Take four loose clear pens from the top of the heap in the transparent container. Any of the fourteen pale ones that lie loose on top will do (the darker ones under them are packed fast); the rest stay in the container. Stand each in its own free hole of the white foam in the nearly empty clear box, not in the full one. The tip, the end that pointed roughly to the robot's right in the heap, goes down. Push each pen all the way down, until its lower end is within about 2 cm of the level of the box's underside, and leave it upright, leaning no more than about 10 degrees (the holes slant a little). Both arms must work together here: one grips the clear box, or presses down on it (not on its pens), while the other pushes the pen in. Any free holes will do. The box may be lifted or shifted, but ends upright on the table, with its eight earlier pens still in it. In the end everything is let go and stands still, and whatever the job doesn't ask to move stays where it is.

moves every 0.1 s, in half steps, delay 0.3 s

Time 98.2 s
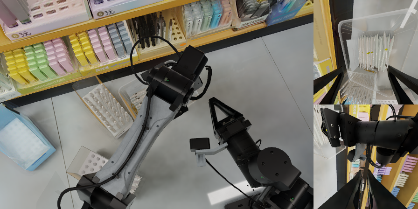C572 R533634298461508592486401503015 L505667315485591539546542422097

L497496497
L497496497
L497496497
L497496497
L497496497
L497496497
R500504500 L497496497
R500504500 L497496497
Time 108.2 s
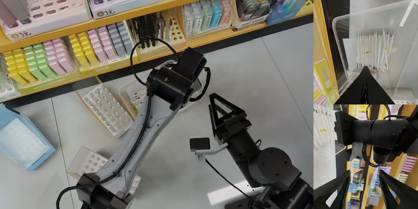C572 R533633298461508592486401502065 L505667315485591540546542422000

L503506497
L503504497
L501504498
L501504498
L501504498
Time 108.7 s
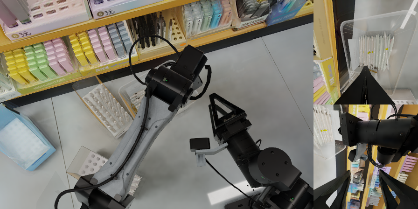C572 R533633298461508592486401502065 L505666315485591540546542422000

hold
hold
L502496501
L501496502
L501496502502500501540
L502498501502500501540
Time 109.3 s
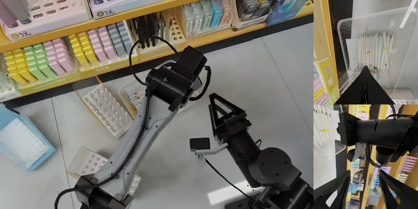C572 R533633298461508592486401502065 L505667314485591539546541421000

L502498501502500501540
L499498502502500501540
L498498501502500501540
L498500501499500502533
L498502499499500502516
L498500501499500502507
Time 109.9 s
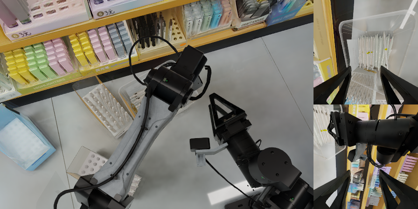C572 R533633298461508592486401502065 L505666315486591539546541422082

L496510499
L496510499
L498510499
L498510499
L500514500
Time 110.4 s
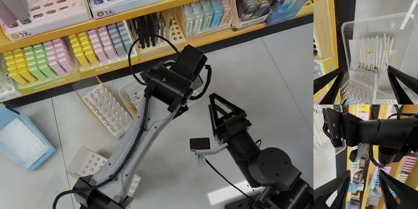C572 R533633298461508592486401502065 L505665315486590540547542422098

L501518498
L500518500
L500512500
hold
hold
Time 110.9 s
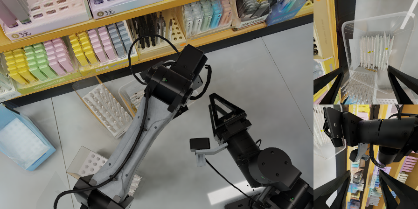C572 R533633298461508592486401502065 L505666315485591539546542422098

hold
L498504501497500497460
L495508503493500496460
L493520504488500492460
L490534505483500488460
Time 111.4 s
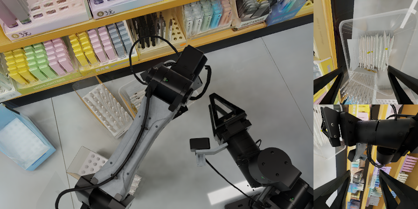C572 R533633298461508592486401502065 L505666315485591539546542422080

L480550504478500489465
L481554507480500490484
L490550505482500490500
L499542504488502490500
L503534503492502491500
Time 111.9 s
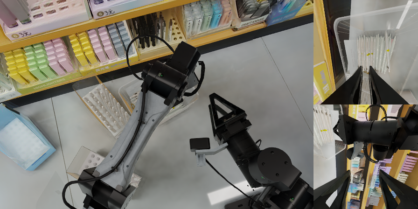C572 R533633298461508592486401502065 L502673317488594532548534419015

L504526501496502493500
L504510507500500492500
L505484516508500488500
L506472521510500486500
L503478518509500490500
